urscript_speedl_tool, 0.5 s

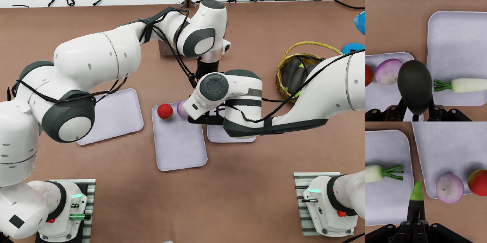R 83 860 376, 1 95 30, -100 0 5, 0. L 86 862 421, 1 95 -30, 100 0 2, 36. Camera 1025, 0 95 32, 100 0 0

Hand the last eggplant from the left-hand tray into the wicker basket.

speedl(in_tool([-0.007, -0.003, 0.028, 0.01, -0.25, 0.02]), a=5) # right
rq_move(87) # right
speedl(in_tool([0.002, -0.001, 0.000, 0.00, 0.01, 0.00]), a=5) # left
rq_move(255) # left
